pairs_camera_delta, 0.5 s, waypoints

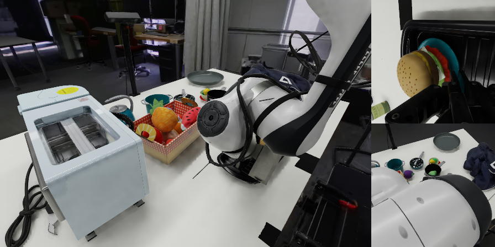R 221 104 621, 51 33 79, -50 87 -4, 8. Camera 444, 0 -85 -53

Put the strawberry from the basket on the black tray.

position x=-15 y=-18 z=-26 rotation rx=-1.0 ry=-2.2 rz=-1.0 grip=+1
